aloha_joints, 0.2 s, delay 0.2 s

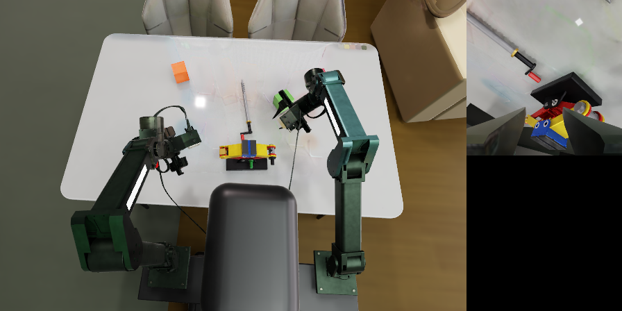R joints 7 150 137 -80 -37 -132, 475 -95 129, -13 61 -78, -70 -61 -36, 42. L joints 5 91 56 -33 11 69, 351 248 153, 37 -19 -91, 87 42 27, 60. Camera 46 49 949, 34 2 -94, 3 -100 -1
[0.091, 1.587, 0.984, -0.578, 0.186, 1.206, 0.62, 0.129, 2.622, 2.399, -1.398, -0.649, -2.311, 0.43]

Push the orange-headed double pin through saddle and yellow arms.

[0.091, 1.587, 0.984, -0.578, 0.186, 1.206, 0.62, 0.127, 2.678, 2.523, -1.279, -0.258, -2.627, 0.32]
